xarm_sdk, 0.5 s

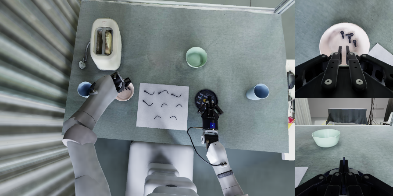R 466 -178 60, 99 -2 -17, -2 -100 0, 4. L 485 276 71, 4 -5 -100, 57 -82 7, 11. Camera 298 130 1049, 15 1 -99, 6 -100 0
right.set_servo_cartesian([466.5, -178.3, 59.8, 179.2, -80.2, -0.1])
right.set_gripper_position(35)
left.set_servo_cartesian([485.4, 276.4, 71.0, 176.1, -0.3, 35.1])
left.set_gripper_position(107)

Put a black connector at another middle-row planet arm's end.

right.set_servo_cartesian([466.5, -178.3, 60.0, 178.8, -80.3, 0.2])
right.set_gripper_position(0)
left.set_servo_cartesian([487.5, 280.4, 67.9, 176.6, -0.2, 34.1])
left.set_gripper_position(99)
